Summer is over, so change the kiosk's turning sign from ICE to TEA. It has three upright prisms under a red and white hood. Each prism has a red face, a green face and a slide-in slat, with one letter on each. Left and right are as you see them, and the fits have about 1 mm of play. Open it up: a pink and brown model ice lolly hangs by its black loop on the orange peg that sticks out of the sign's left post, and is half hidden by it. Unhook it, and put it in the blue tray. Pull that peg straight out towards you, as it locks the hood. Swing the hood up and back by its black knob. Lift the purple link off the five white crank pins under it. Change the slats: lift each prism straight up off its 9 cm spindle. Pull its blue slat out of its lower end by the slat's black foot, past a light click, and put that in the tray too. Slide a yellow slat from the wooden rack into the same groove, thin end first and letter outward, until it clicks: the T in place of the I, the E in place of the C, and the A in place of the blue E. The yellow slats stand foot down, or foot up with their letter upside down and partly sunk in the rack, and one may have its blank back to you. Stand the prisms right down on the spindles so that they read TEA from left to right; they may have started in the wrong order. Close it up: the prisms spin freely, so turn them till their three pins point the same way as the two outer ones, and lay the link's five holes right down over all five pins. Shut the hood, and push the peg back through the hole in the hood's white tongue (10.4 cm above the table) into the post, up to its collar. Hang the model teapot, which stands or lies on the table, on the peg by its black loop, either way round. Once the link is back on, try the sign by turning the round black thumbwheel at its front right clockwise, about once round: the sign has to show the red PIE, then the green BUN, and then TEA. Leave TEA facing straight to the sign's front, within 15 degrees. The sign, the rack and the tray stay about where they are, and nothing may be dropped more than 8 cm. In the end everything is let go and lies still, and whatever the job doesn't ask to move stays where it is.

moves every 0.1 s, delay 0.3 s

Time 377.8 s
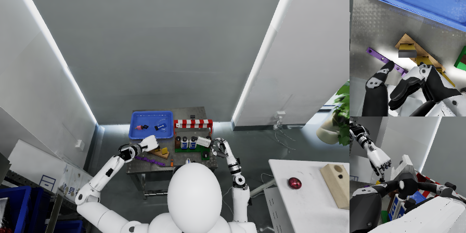C551 R555725383408477533539468586028e586772276 L460749395499599511595497533047e399719306

L499507505499500499493e500493503
L501503501499500499493e498489502
L498498502501500500460
L499498502501500500460
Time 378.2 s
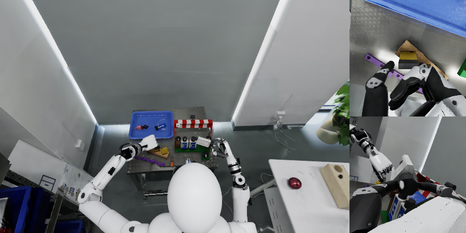C551 R555725383408477533539468586028e586772276 L460755398498600509594498533047e401720307

L498499501500500501470
L498499501500500501470
L500499501500500500470
hold
